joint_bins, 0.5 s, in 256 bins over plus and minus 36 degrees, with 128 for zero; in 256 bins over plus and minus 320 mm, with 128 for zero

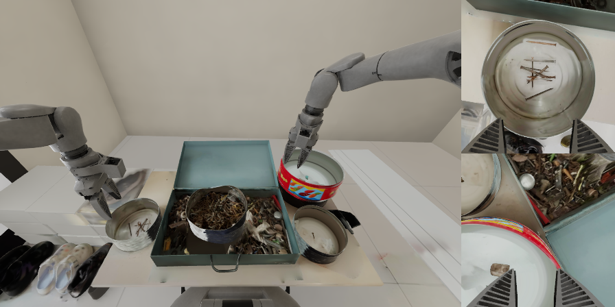R joints 64 -33 -138 -64 12 42 56, 600 -244 217, 8 4 -100, 46 89 7, 45. L joints -67 88 131 -112 -4 33 -74, 419 445 162, 0 0 -100, -99 -17 0, 77. Base. Camera 45 24 682, 80 0 -60, 0 -100 0

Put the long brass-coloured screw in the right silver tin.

142 214 139 63 99 133 87 98 128 128 128 128 128 128 128 165 128 128 128
